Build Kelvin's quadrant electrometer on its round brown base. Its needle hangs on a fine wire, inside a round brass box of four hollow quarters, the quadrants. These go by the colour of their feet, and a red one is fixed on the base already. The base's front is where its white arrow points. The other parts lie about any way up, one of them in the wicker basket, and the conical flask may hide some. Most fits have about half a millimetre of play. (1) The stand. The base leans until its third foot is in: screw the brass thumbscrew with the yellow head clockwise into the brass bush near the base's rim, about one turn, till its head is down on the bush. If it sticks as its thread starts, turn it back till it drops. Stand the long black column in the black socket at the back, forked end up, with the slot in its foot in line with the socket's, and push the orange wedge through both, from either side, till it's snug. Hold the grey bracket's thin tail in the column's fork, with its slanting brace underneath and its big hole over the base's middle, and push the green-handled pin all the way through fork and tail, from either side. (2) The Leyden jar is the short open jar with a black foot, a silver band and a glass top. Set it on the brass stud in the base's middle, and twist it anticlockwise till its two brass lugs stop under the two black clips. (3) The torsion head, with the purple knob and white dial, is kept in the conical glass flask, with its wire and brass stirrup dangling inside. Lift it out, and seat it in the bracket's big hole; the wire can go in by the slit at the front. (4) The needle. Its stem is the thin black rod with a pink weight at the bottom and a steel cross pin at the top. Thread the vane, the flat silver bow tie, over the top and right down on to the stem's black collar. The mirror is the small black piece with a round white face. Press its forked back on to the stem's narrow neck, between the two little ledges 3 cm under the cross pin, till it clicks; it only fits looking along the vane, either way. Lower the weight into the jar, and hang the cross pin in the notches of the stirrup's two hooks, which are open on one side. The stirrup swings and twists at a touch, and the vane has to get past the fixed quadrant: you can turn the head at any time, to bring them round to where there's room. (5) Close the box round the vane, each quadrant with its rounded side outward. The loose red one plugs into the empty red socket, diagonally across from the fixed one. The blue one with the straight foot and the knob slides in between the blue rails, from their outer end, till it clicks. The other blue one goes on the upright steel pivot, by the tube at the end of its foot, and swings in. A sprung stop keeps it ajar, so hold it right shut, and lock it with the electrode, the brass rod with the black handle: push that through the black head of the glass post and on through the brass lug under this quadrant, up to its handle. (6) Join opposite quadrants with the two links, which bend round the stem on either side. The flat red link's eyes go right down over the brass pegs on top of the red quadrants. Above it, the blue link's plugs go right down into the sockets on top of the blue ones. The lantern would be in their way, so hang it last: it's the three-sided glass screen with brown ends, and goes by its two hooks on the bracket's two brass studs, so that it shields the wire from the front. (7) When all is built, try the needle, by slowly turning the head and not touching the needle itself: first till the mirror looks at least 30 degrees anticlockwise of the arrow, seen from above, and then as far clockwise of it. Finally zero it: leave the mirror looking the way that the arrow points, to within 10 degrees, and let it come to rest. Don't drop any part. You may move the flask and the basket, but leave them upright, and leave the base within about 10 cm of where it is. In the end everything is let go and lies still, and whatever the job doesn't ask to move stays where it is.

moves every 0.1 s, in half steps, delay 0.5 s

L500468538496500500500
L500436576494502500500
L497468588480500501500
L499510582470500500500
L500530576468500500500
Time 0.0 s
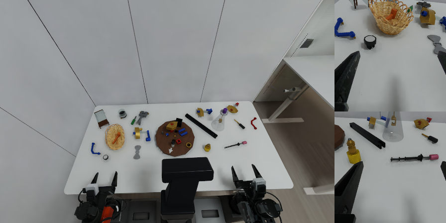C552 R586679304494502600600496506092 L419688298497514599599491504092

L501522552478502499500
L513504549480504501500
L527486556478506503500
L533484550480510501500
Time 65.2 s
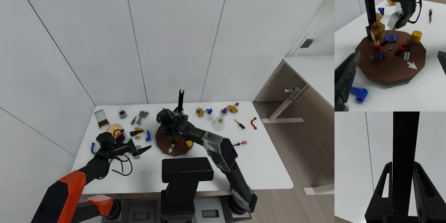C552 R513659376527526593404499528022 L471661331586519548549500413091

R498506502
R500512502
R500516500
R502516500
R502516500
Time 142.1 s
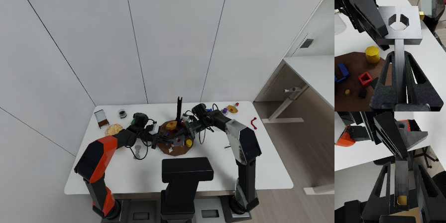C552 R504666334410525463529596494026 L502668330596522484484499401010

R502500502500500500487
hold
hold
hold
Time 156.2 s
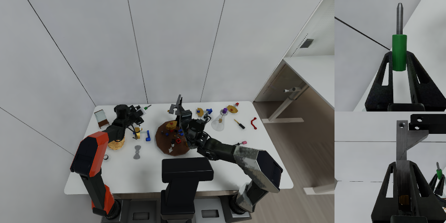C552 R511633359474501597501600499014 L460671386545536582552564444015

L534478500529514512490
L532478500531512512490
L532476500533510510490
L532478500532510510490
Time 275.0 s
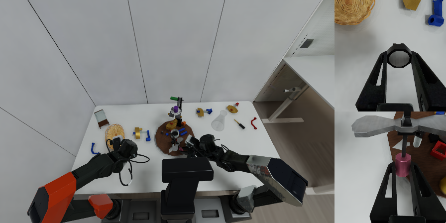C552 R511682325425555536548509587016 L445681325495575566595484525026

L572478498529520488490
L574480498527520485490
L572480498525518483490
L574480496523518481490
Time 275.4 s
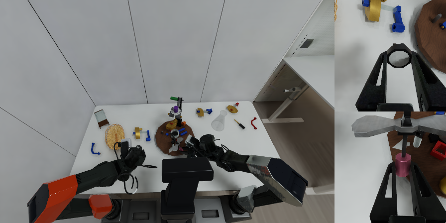C552 R511682325425555536548509587016 L459675325509559580597476507026

L544492496513510489490
L544494496511510487490
L556484499517514483490
L546490499513512487490
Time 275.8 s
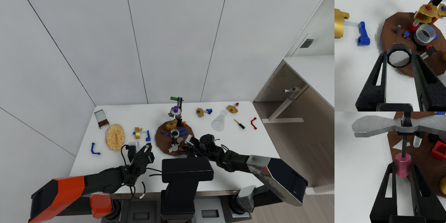C552 R511682325425555536548508587016 L473669326525540588594467488027

L538496498509510488490
L540490498509508486490
L540494498507508486490
L534498498507508490490
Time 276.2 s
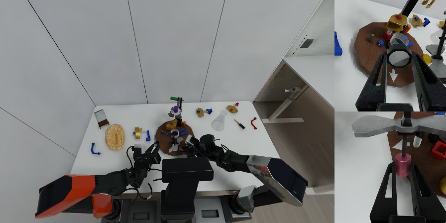C552 R511682325425555536548508587016 L484664326536525590588458476026

L520500497504506494490
L516500503
L514500507502502498490
L516498509502502496490
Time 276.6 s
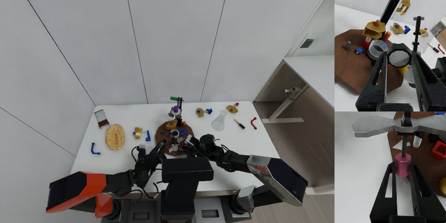C552 R511682325425555536548508587016 L492661326544514589581452467026

L516498509
L514496509502502496490
L513496511502502494490
L510500509
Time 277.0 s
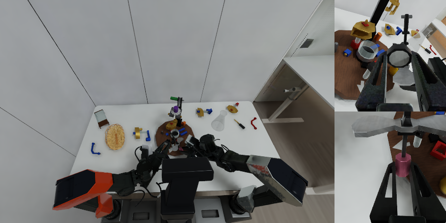C552 R511682325425555536548508587016 L496661326547510587578450463027

L506502504
hold
hold
hold
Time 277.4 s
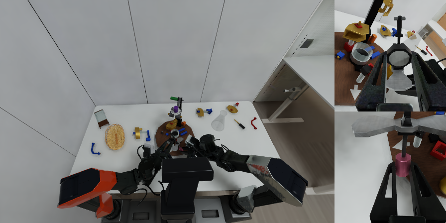C552 R511682325425555536548508587016 L499660327549508587576448461027

L504500506
L507500510
L507502514
L507502512498500500490
L507502512
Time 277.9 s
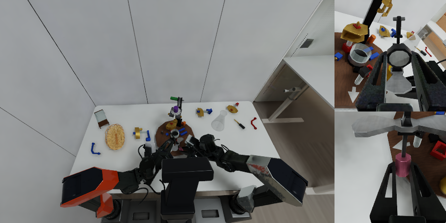C552 R511682325425555536548508587016 L499660328549507587576448461027

L507502514
L509502515
L509502513
L506502508
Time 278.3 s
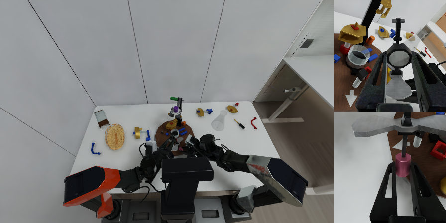C552 R511682325425555536548508587016 L500660329550507587576448461027

hold
hold
hold
L500502500498500500514
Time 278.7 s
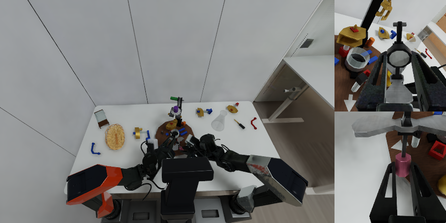C552 R512682326425555537548508587016 L502660332549507587576448461027

L500502500498500500512
L496500492500500502510
L493498482
L486496471
L484496467
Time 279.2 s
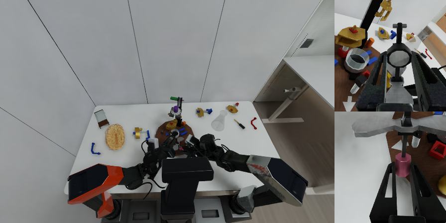C552 R512682326425555536548508587016 L502661333549508587576447461027

L487498477
L489500481
L487500481
L489500479
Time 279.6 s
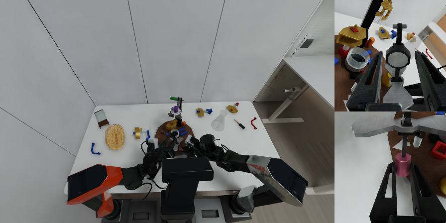C552 R511682325425555536548509587016 L502660332549508587576447462037

L489498481
L489500483
L489498483
L491500485
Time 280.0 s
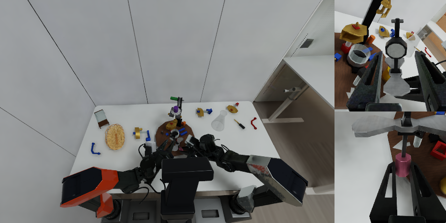C552 R511682325425555536548509587016 L500660328549508587576448462037

L495500490
L496502494
L496502496
L496502496
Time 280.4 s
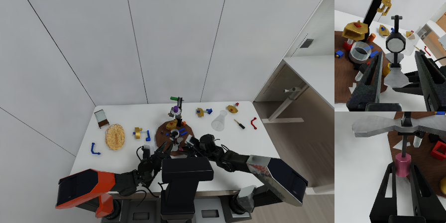C552 R511682325425555536548509587016 L498659325549508587576448462037

L496500498
L496500498
hold
hold
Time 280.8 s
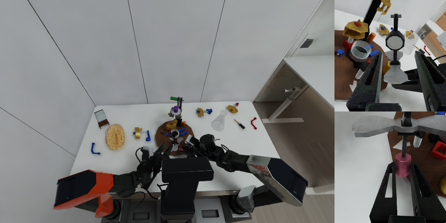C552 R511682325425555536548509587016 L497659324549508587576448461037

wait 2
R490506499 L500510502492506504484
R480510501502502500490 L498520502486510505484
R476516499 L496514506488508505491
R482516495 L496506508492504504500
R492514496 L498506508492504504500
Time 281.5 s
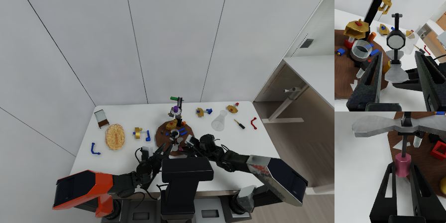C552 R511682325425555536548509587016 L497659323549508587576448462037

R496508498 L500508506492506504500
R498504498 L500508506492506504500
L500510506492506504500
L500508506492506502500
